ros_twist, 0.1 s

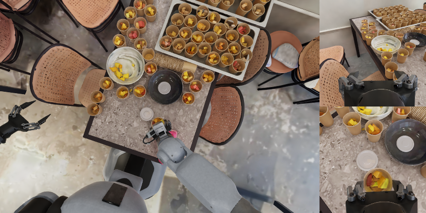R 380 -68 144, 24 25 -94, 73 -68 1, 69. L 292 443 263, 74 -31 -59, -39 -92 -1, 90. Camera 424 -63 1053, 5 1 -100, 31 -95 0

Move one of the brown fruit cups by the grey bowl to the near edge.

right_twist: {linear: {x: -0.279, y: 0.170, z: -0.166}, angular: {x: -0.06, y: 0.00, z: 1.10}}
right_gripper: {position: 0.062}
left_twist: {linear: {x: 0.000, y: 0.000, z: 0.000}, angular: {x: 0.00, y: 0.00, z: 0.00}}
left_gripper: {position: 0.090}
